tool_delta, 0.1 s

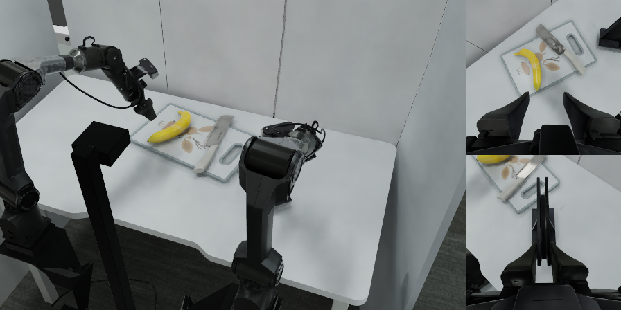R 111 898 930, -19 86 47, 94 2 35, 20. L -246 859 1139, 34 92 20, 51 0 -86, 64. Camera 1029, 0 67 74, 100 0 0

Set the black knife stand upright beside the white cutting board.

R517486482505504482480 L489521479495504516501
